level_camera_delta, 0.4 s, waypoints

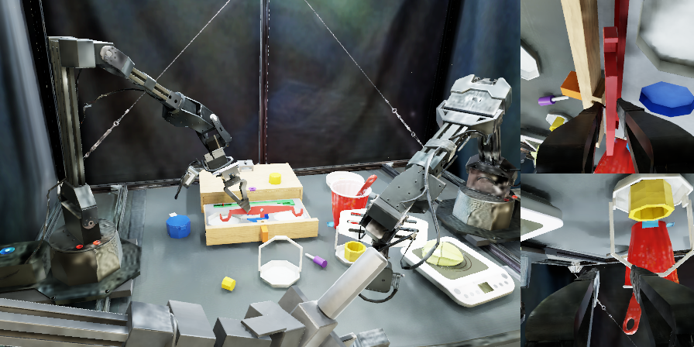R 245 426 704, 21 64 73, -96 0 28, 23. L -29 447 849, 39 87 -29, -15 37 92, 8. Camera 525, 0 39 92, 100 -1 0

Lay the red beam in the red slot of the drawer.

R499501501500501500499 L499510497497499500492
